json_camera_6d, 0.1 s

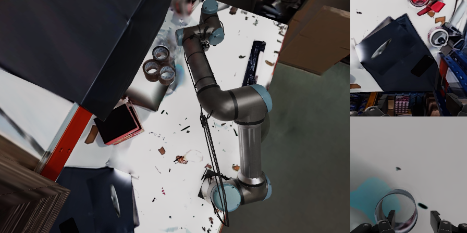R 161 -432 1143, 0 24 97, 32 92 -23, 58. L -294 527 540, -44 3 90, -40 89 -23, 87. Camera 1079, 0 -24 -97
{"right": {"position": [0.161, -0.432, 1.143], "rotation": [0.947, -0.311, 0.077, 0.320, 0.919, -0.231], "gripper": 0.058}, "left": {"position": [-0.294, 0.527, 0.540], "rotation": [0.805, 0.461, 0.374, -0.403, 0.887, -0.226], "gripper": 0.087}}

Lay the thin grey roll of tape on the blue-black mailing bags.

{"right": {"position": [0.161, -0.423, 1.161], "rotation": [0.947, -0.311, 0.077, 0.320, 0.919, -0.231], "gripper": 0.044}, "left": {"position": [-0.294, 0.527, 0.540], "rotation": [0.805, 0.461, 0.374, -0.403, 0.887, -0.226], "gripper": 0.087}}
